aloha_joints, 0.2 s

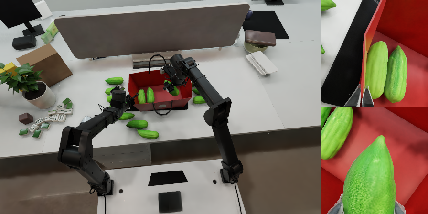R joints 23 138 143 -77 -9 -8, 477 -72 139, 21 27 -94, 55 -83 -11, 49. L joints -18 97 56 2 0 -42, 443 165 109, 72 -24 -65, 20 -83 53, 3. Camera -99 29 918, 50 -3 -86, -9 -100 -2
[-0.310, 1.687, 0.979, 0.027, -0.003, -0.738, 0.03, 0.405, 2.413, 2.494, -1.338, -0.165, -0.148, 0.56]

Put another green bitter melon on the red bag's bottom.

[-0.310, 1.687, 0.979, 0.027, -0.003, -0.738, 0.00, 0.454, 2.519, 2.515, -1.214, -0.145, 0.237, 0.07]
